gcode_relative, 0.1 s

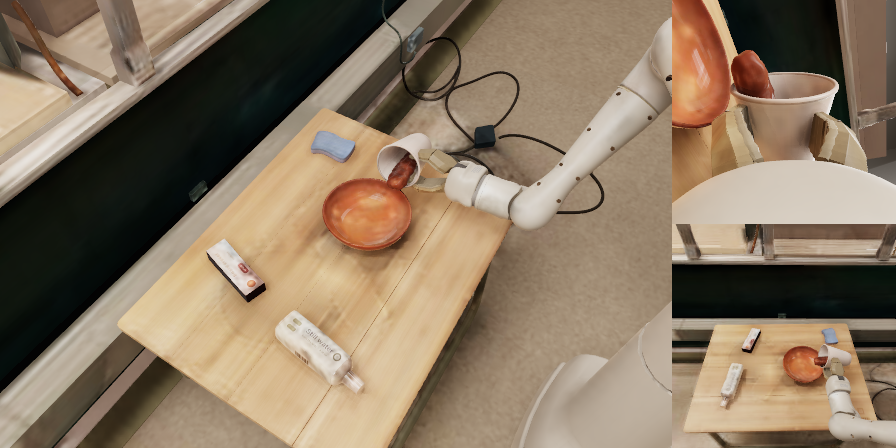R 593 -219 147, 100 -1 -5, 5 -26 96, 87. Camera 278 620 1045, 32 -53 -78, -85 -52 0

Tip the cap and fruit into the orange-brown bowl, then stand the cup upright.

G91 G1 X-0.9 Y6.7 Z-1.7 A-4.0 B0.1 C0.2 S46.2
